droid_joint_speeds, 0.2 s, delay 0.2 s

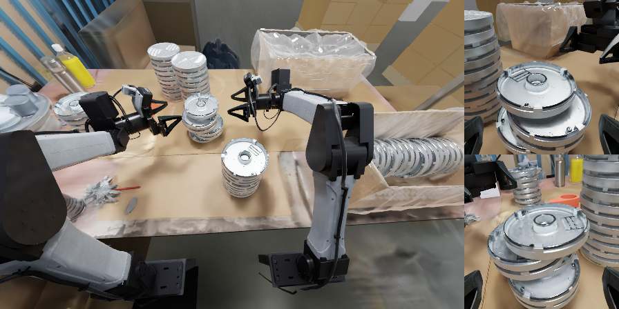R joints 3 133 106 -15 -74 -36, 526 -39 166, 15 97 -18, 98 -17 -9, 98. L joints 13 106 60 27 63 15, 470 181 185, 61 -78 -15, -78 -62 4, 97. Camera 52 2 548, 54 -5 -84, -6 -100 3

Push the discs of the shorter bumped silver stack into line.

[-0.03, -0.01, -0.02, 0.03, 0.02, 0.03, 0.00, 0.00, -0.02, 0.03, 0.03, -0.02, -0.03, 0.00]
